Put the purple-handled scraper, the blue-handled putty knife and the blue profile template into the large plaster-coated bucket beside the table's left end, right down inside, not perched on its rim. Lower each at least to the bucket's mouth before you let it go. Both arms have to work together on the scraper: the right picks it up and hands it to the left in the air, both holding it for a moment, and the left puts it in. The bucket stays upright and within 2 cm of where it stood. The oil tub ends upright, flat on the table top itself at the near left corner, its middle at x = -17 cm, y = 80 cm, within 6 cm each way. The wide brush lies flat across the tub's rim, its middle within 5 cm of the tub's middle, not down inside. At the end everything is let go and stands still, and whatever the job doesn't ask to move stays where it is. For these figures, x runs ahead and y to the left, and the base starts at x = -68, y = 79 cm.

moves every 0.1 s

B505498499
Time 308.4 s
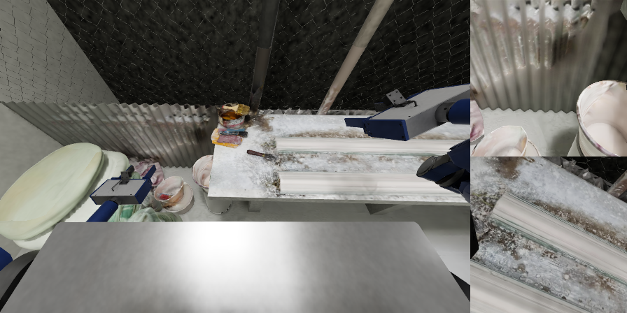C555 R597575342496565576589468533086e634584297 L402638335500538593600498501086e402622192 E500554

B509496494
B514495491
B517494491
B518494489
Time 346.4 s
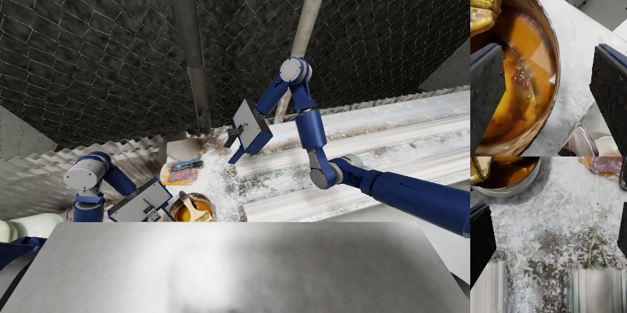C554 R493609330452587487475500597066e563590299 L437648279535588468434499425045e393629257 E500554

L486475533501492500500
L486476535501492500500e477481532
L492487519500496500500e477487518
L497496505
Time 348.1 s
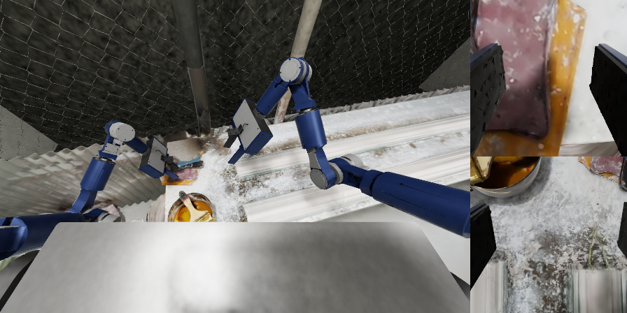C554 R493609330452587487475500597066e563590299 L426663344534594502522494403045e386618278 E500554

L466524548503480509500e498492510
L472518535503486507500e499494508
L482510520502493504500e499497504
L493503507e500499502
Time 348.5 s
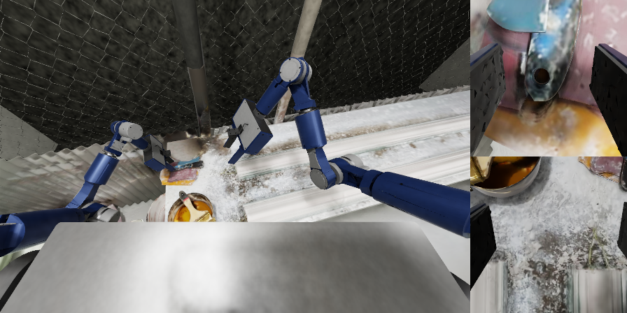C554 R493609330452587487475500597066e563590299 L416670356525596510539500408045e386615281 E500554

hold
hold
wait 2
L501502500500503500500
L501504500500506500500
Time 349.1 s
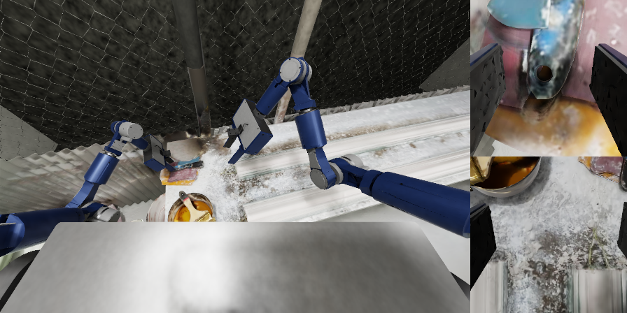C554 R493609330452587487475500597066e563590299 L415670356525596510537500407045e386615281 E500554

L501505500500506500500
L501505500500506500500
L501504499500506500500
L501504499500506500500
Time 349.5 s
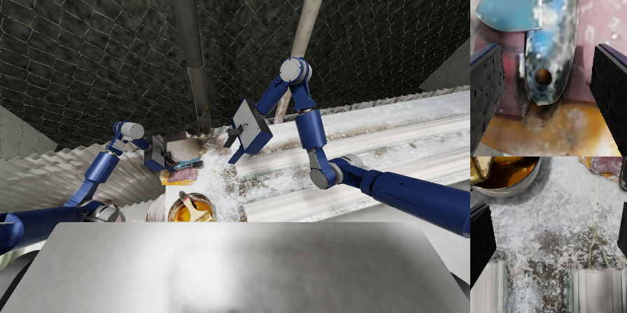C554 R493609330452587487475500597066e563590299 L416672356526596507527500404045e385614282 E500554

L501505500500507500500
L501505500500506500500
L500504500
L500505500
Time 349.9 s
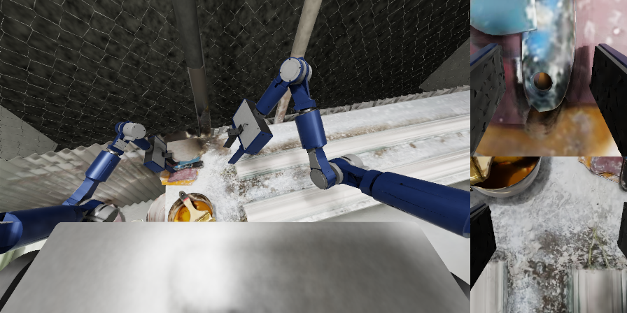C554 R493609330452587487475500597066e563590299 L416674356526596505521500402045e384613283 E500554

L500505500
L500505500
L500506500
L500506500
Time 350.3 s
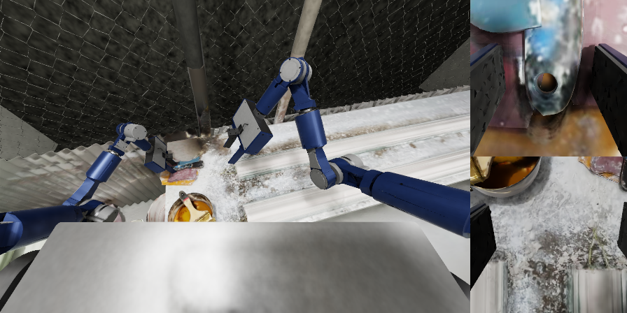C554 R493609330452587487475500597066e563590299 L416676357526596506521500402045e384614283 E500554

L500505499
L500505499
L500505500
L500500500
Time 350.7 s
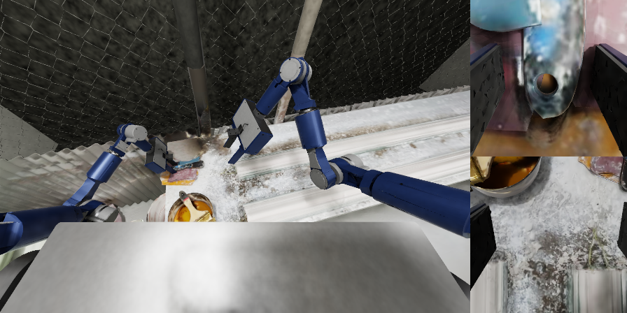C554 R493609330452587487475500597066e563590299 L416677357526596506521500402046e385614283 E500554

L500500500
L500501500
L500499499
L500499499
hold
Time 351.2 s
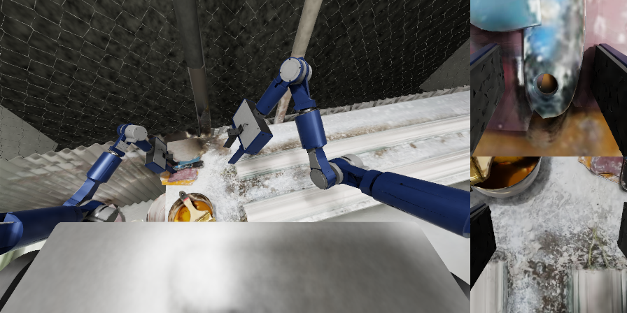C554 R493609330452587487475500597066e563590299 L416677357526596506521501402046e385614283 E500554

hold
L500500499500500500460
L500500499500500500460
L500501500500500500472
